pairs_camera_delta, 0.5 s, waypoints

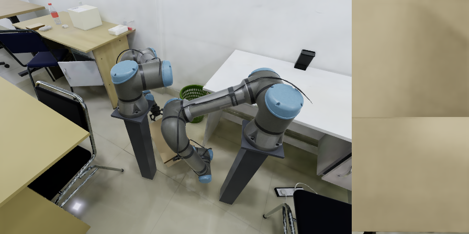R 38 310 1324, -15 31 94, 90 -34 26, 88. L -145 39 1614, 40 86 31, -88 45 -12, 88. Camera 1314, 0 -70 -72

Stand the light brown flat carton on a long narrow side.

R: position x=-4 y=+6 z=-31 rotation rx=+1.6 ry=+6.6 rz=-1.5 grip=-1 | L: position x=+28 y=+7 z=-20 rotation rx=+1.4 ry=+7.6 rz=-1.7
